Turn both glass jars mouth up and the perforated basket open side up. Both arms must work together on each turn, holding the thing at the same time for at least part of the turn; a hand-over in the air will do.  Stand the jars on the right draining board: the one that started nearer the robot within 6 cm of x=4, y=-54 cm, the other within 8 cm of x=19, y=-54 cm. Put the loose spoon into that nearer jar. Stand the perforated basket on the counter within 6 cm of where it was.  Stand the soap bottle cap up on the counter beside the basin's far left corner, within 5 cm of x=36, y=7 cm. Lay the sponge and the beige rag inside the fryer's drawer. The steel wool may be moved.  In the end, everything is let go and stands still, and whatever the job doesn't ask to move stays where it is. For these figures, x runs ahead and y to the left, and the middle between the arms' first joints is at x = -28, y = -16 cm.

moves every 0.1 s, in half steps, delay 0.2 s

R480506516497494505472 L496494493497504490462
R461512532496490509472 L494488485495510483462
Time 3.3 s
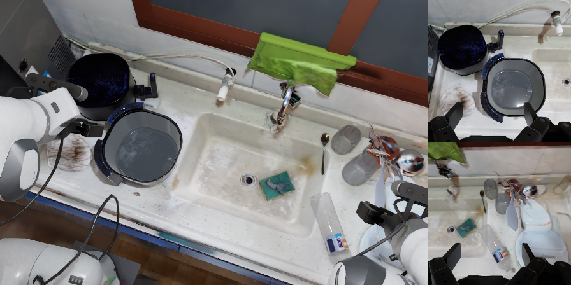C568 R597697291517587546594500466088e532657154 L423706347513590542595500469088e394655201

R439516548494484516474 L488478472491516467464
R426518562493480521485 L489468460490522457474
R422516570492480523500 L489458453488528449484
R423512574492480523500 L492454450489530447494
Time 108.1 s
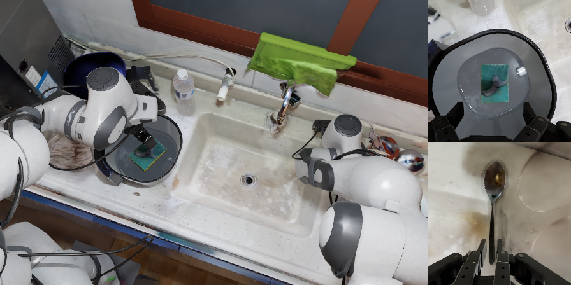C568 R597798352511599503599490489019e574652267 L447758358504600503573499431086e404628265

R499500502499500490500 L500504500
R500500508498502480500 L500504500
R499500517500502469500 L500504500
R494500524500502465500 L500504500
R495500526502502468500 L500504500
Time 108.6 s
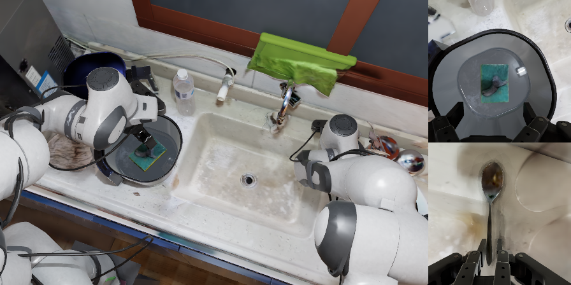C568 R598798353517598503598483489019e571652268 L447758358504600503573499431086e404628265

R499500525502502470500
R508500521501504473500
R514502513500504479500
R514504506499504488500
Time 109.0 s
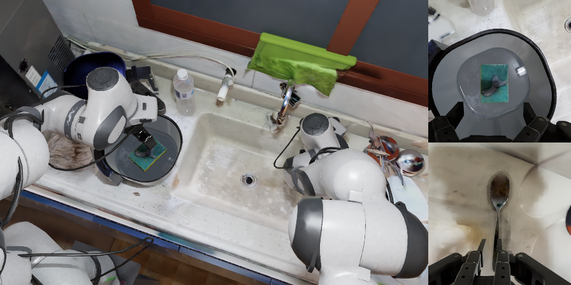C568 R596798356533594504594468489019e562654271 L447758358504600503573499431086e404628265

R515504502498502492500
R516504500
R516504498
R512504499
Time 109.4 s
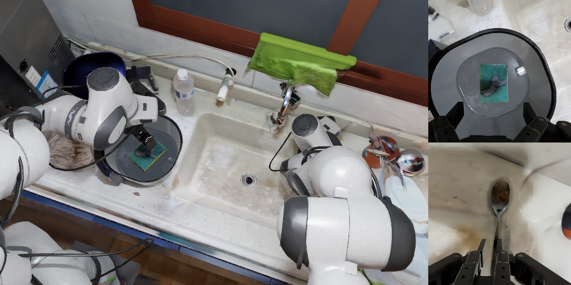C568 R597799358539592505592462488019e558655273 L447759358504600503573499431086e404628265

R508504500
R506502500
R504502499
R504500499
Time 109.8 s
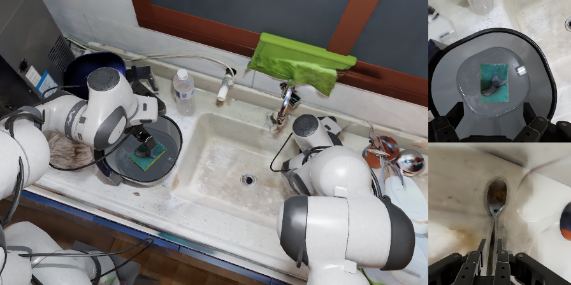C568 R598799358539592505592462488019e558656274 L447759358503600503572499431086e404628265

R504500499498502499481
R504500499498502499481
R504500499498502499484
R503500497498502501494
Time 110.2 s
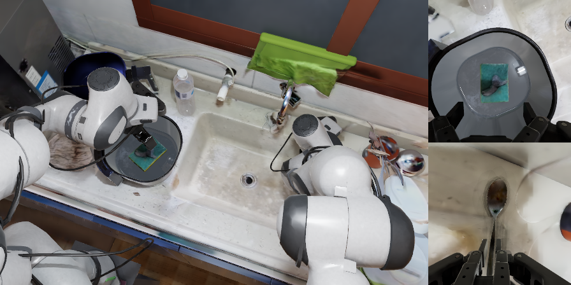C568 R598800358539592505591461488011e558656274 L447759358503600503572499431086e404628265

R501500498498502501494
R501500498498502501494
hold
hold
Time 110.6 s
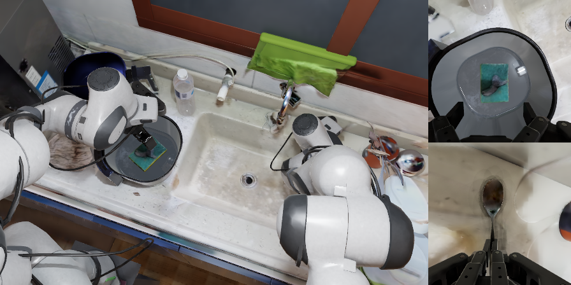C568 R599800358540592504591461488006e558656274 L447759358503600503573499431086e404628265

hold
R498502499
R498502499
hold
hold
